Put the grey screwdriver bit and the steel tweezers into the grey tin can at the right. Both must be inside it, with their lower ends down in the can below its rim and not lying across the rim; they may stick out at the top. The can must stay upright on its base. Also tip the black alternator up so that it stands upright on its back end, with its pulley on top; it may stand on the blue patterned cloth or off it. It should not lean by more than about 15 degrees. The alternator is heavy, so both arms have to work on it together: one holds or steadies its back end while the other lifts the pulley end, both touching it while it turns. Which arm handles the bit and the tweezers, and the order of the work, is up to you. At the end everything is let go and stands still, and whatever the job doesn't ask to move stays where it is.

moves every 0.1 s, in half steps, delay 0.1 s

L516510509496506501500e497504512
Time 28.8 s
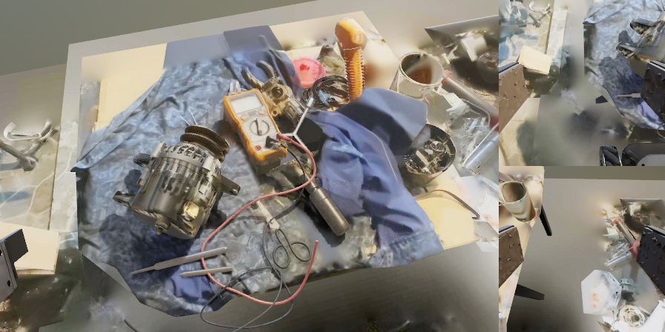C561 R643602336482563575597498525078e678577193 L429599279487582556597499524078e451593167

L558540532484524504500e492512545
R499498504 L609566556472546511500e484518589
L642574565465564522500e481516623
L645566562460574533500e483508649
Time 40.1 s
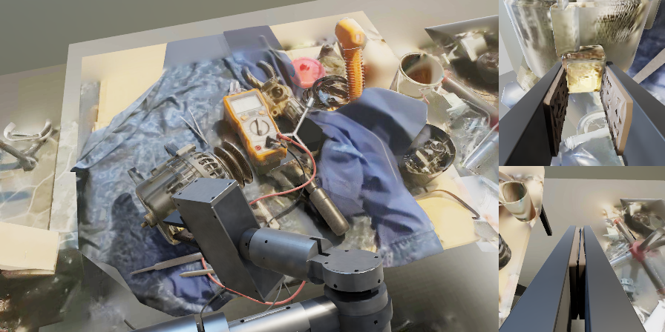C561 R643602336482563575597498525000e678577193 L472635300435566537541572444021e438581236

L494500498493516502490
L494500498493518504490
L494500498495516505490
L494500498495514505490
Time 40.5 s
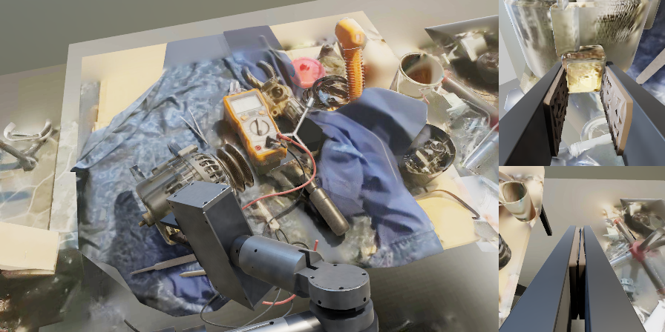C561 R643602336482563575597498525000e678577193 L471635300438566542538572442021e434580235

L494500498495514505490
L496500499495514505490
L496500499495514503490
L494500498493514502490
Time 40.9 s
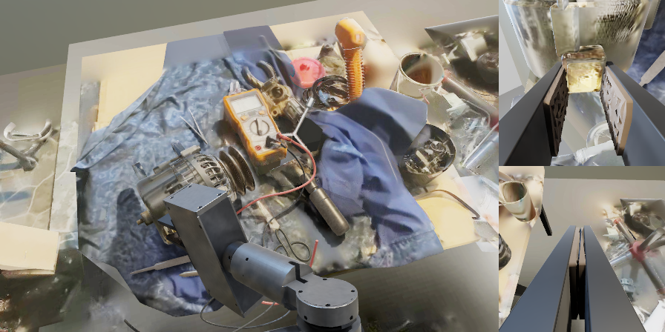C561 R643602336482563575597498525000e678577193 L470635300441566546534572440021e430579235

L494502498495510505490
L496502499495512505490
L496500499495514505490
L494500500495514505490
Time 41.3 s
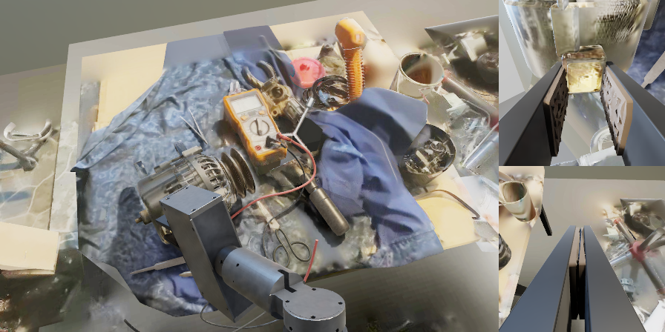C561 R643602336482563575597498525000e678577193 L470635300443566549531572438021e427578234

L496500499495510505490
L498500499495510505490
L498500499495512505490
L496500499495510505490
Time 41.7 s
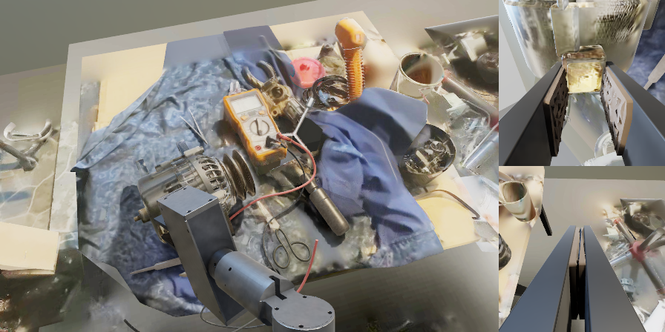C561 R643602336482563575597498525000e678577193 L469635300445566551528572437021e425578233

L499500498495506505490
L501502498495506505490
L501502498495506505490
R485504502499496502500e500504506 L501500498495506505490
R443516505498486508500e504516524 L501500498495506505490
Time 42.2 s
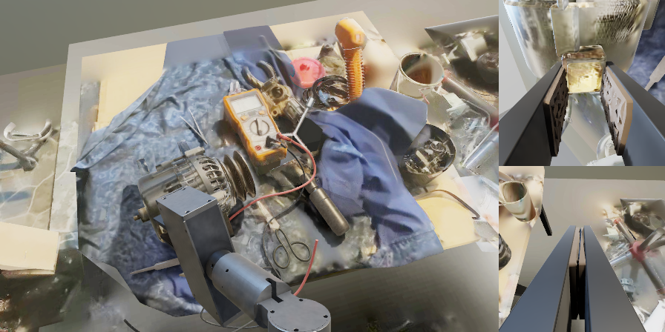C561 R642602336482563575597498525000e678577195 L469635300446566552527572436021e424577233

R390528509496472514500e507530550 L501500498495506505490
R340534509493458517500e508544577 L498500499495506505490
R303534501493448519500e506552599 L499500498495506505490
R282530487495440519500e504550615 L501500498495506505490
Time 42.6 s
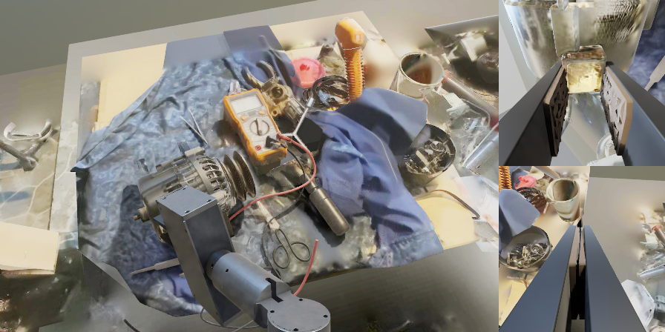C561 R615609337458563565587509548000e679584207 L469635300446566552527572436021e424577233

R276524470497434518500e498546630 L500502500495506505490
R286520457499432512500e493538641 L501502498495504505490
R307518448500434508500e485528647 L501500498497504505490
R337516445503438505500e480516644 L501500498497506503490
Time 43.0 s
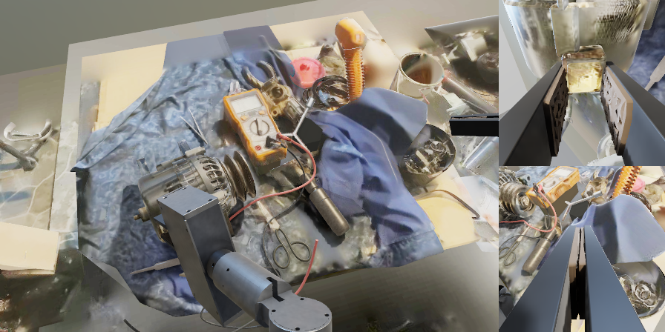C561 R569615330426558533552519583000e679593234 L469635300446566552527572436021e424577233

R368516452504444499500e478504635 L499502498495506503490
R400516463505452497500e475496622 L499502498495504505490
R430514475507462498500e478490598 L501500498495504505490
R454512486505474497500e483490572 L501500498495506503490
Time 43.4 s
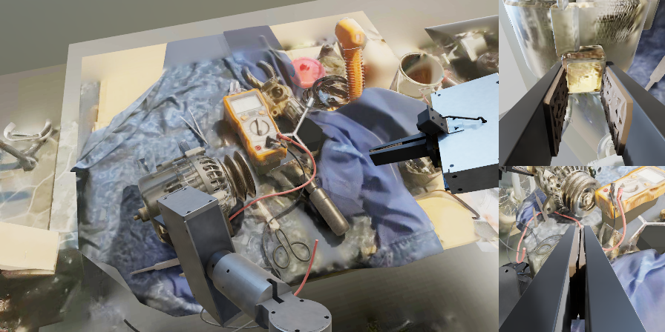C561 R543620320419558503516516597000e674594260 L469635300446566552527572436021e424577233

R474506495502486499500e488492542 L501500498495506503490
R492502500e495496517 L498500499495504505490
L500500500497504505490
L501502498497506505490
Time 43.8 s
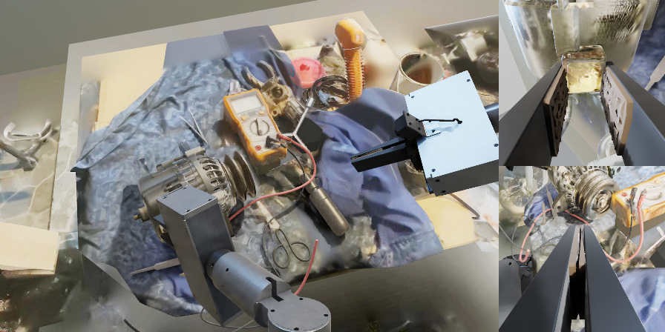C561 R538621318419559497506515599000e672593269 L469635300446566552527572436021e424577233

L499502498495504503490
L499500498495504503490
R485506502501496498500e488498513 L501500498495504503490
R447520506505490497500e459494543 L501502498495504505490
